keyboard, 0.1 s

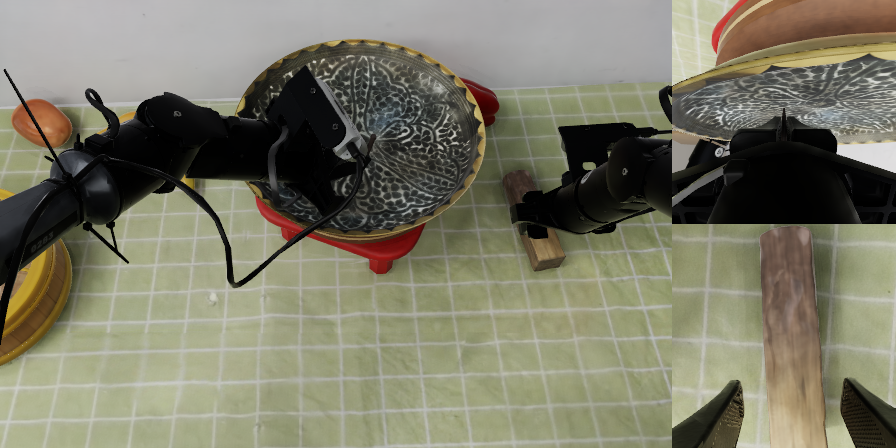R 259 651 396, -10 94 32, 99 6 12, 53. L 18 521 397, 75 57 35, -43 1 90, 5. Camera 709, -1 86 52, 100 1 0

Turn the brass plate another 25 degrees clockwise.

R> a12 r28 s3 k1 e3 j7 x7 L> x5
